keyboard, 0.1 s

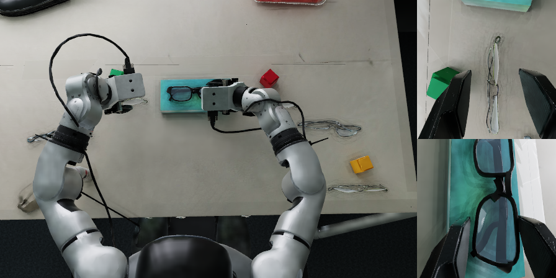R 13 812 263, -65 71 29, -2 -40 92, 41. L -181 789 247, 31 93 21, 20 16 -97, 43. Camera 861, 1 98 18, 100 -1 0

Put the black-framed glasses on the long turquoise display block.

R> f1 z13 L> x1
